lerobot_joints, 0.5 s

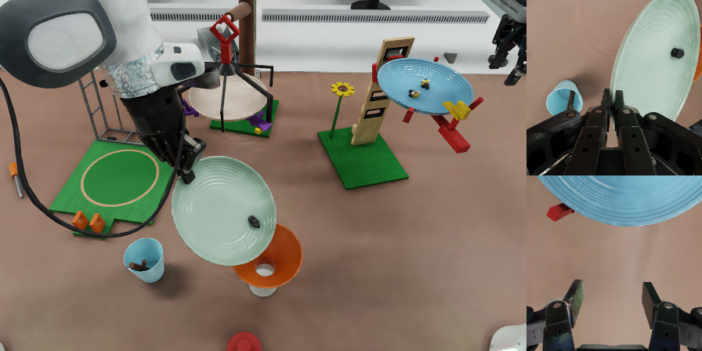R joints -7 -16 5 -125 2 110 -95, 479 -524 341, 1 0 -100, 100 10 1, 54. L joints -52 -16 -3 -137 -16 127 -14, 249 117 277, -11 -20 -97, -50 -84 23, 4. Camera -134 6 728, 65 -4 -76, -2 -100 3
{"right_j1.pos": -6.7, "right_j2.pos": -16.1, "right_j3.pos": 5.5, "right_j4.pos": -125.1, "right_j5.pos": 2.0, "right_j6.pos": 109.9, "right_j7.pos": -95.4, "right_grip.pos": 64, "left_j1.pos": -51.8, "left_j2.pos": -15.6, "left_j3.pos": -2.9, "left_j4.pos": -136.9, "left_j5.pos": -15.8, "left_j6.pos": 127.1, "left_j7.pos": -13.9, "left_grip.pos": 4}

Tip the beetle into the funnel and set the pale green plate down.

{"right_j1.pos": -6.7, "right_j2.pos": -16.1, "right_j3.pos": 5.5, "right_j4.pos": -125.1, "right_j5.pos": 2.0, "right_j6.pos": 109.9, "right_j7.pos": -95.4, "right_grip.pos": 64, "left_j1.pos": -51.1, "left_j2.pos": -10.8, "left_j3.pos": -11.4, "left_j4.pos": -124.8, "left_j5.pos": 0.9, "left_j6.pos": 113.6, "left_j7.pos": -31.0, "left_grip.pos": 0}
